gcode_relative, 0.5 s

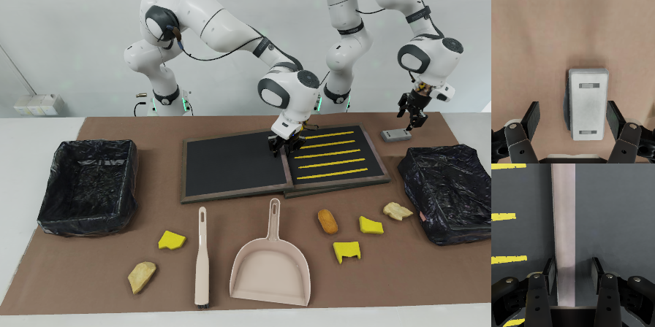R 423 95 56, 0 -12 -99, 8 -99 11, 44. L 274 612 59, 0 0 -100, 99 12 0, 75. Camera 1092 -55 889, -60 1 -80, 2 100 0

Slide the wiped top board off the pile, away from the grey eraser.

T1 G91 G1 X-0.1 Y-0.2 Z-0.3 A0.0 B-0.1 C0.3 S0.3
T2 G91 G1 X0.7 Y0.1 Z0.5 A0.0 B-0.1 C0.2 S75.3
